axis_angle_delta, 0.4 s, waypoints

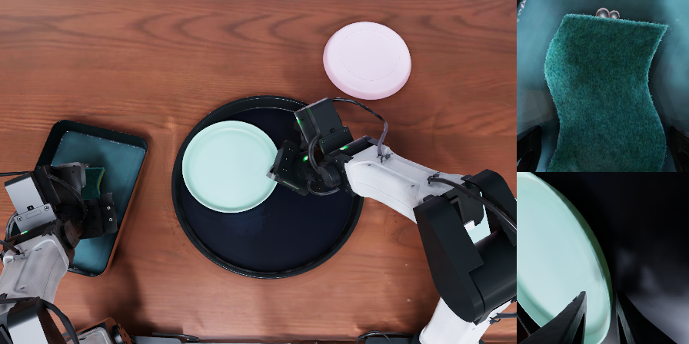R 324 -9 27, 16 50 -85, -25 -81 -53, 23. L 252 343 27, 46 8 -88, 15 -99 -1, 88. Camera 24 38 890, 33 -1 -94, 1 -100 2

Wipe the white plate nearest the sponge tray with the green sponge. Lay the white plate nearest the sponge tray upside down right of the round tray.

right position: -0.2 0.2 -0.9; rotation: -0.61 0.70 -0.37 0.8; gripper: 1.3
left position: 0.3 -0.3 -0.9; rotation: -0.44 0.62 -0.65 1.5; gripper: 8.0
